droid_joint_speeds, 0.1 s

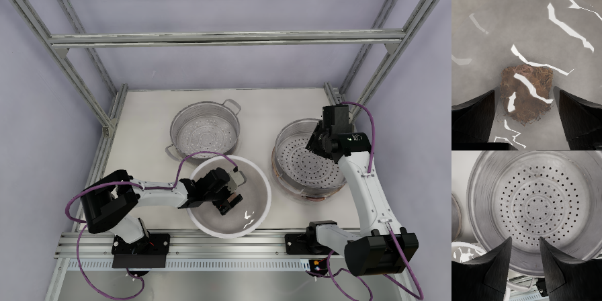R joints 3 65 66 -54 10 26, 272 -303 224, 59 -13 -79, -39 -91 -14, 40. L joints -62 89 38 3 -1 -1, 173 1 32, 34 -56 -76, -86 -51 0, 84. Camera -165 -16 953, 51 2 -86, 1 -100 -2

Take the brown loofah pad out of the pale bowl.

[0.53, 0.33, 0.19, -0.05, 0.29, 0.41, 0.52, -0.01, -0.01, 0.00, 0.00, -0.01, -0.01, 0.00]
